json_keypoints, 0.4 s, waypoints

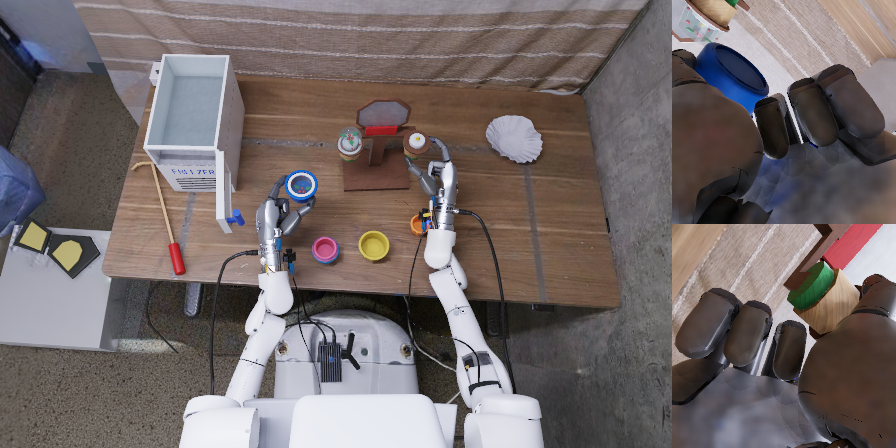R 678 -172 193, 70 71 0, -71 70 0, 77, tips -60 -121 234, -61 -210 235, -22 -142 136, 2 -144 130, 17 -149 127. L 547 131 212, 68 -72 -16, 73 69 0, 64, tips -79 133 216, -81 211 217, -40 149 120, -16 154 117, 1 158 112. Camera 50 49 1221, 38 0 -93, 2 -100 1
{"right": {"points": [593.2, -257.1, 192.4, 712.1, -205.9, 193.0, 643.2, -137.7, 193.0], "thumb": [-59.7, -120.8, 234.1], "index": [-61.1, -210.3, 234.6], "middle": [-22.0, -142.0, 135.9], "ring": [1.7, -144.1, 130.4], "little": [17.2, -148.7, 126.5]}, "left": {"points": [466.3, 217.0, 230.8, 578.0, 159.5, 211.5, 516.8, 101.9, 211.8], "thumb": [-79.3, 133.4, 216.0], "index": [-81.4, 211.5, 216.5], "middle": [-39.8, 149.5, 119.6], "ring": [-15.6, 153.9, 116.8], "little": [1.0, 157.5, 112.0]}}

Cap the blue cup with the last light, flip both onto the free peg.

{"right": {"points": [601.7, -248.1, 192.7, 721.6, -198.1, 192.4, 650.9, -127.9, 191.7], "thumb": [-59.6, -121.0, 234.1], "index": [-60.9, -210.0, 234.6], "middle": [-21.9, -142.0, 136.0], "little": [17.3, -148.7, 126.6]}, "left": {"points": [465.7, 217.6, 231.5, 571.3, 154.2, 212.3, 522.3, 108.2, 212.5], "thumb": [-79.4, 133.3, 216.0], "index": [-81.6, 211.9, 216.5], "little": [1.0, 157.6, 111.9]}}
